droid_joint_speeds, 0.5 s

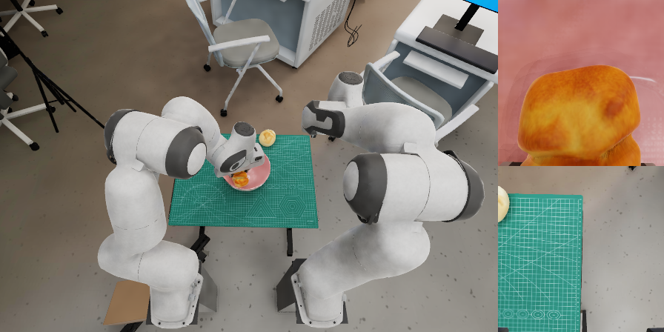R joints 31 -6 -36 -141 -5 137 43, 467 -292 253, 0 1 -100, 0 -100 -1, 78. L joints -13 22 -13 -140 20 155 -21, 404 35 76, -5 9 -99, 36 -93 -11, 51. Camera -154 2 1137, 49 -1 -87, 0 -100 1

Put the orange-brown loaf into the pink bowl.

[0.00, 0.00, 0.00, 0.00, 0.00, 0.00, 0.00, 0.00, -0.02, 0.05, 0.03, 0.01, 0.03, 0.04, -0.02, 0.40]
